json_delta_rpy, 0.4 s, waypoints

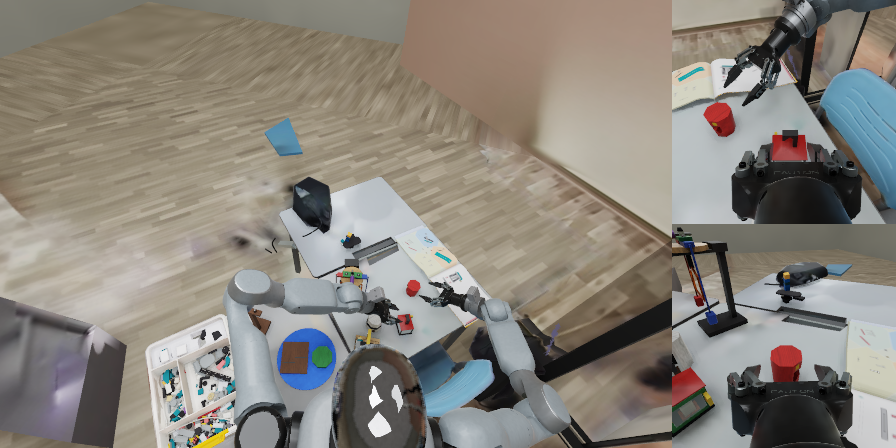R 593 -308 86, 54 69 -49, 79 -61 0, 79. L 450 -176 131, 12 -71 -70, -98 -18 1, 49. Camera -56 63 1292, 64 2 -77, 5 -100 1

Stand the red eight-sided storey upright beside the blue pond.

{"right": {"position": {"x": 28.0, "y": 36.5, "z": -29.9}, "rotation": {"roll": -0.1, "pitch": 0.3, "yaw": -1.3}, "grip": 0.80}, "left": {"position": {"x": 0.0, "y": 0.1, "z": -0.1}, "rotation": {"roll": 0.0, "pitch": -0.1, "yaw": -0.1}, "grip": 0.50}}
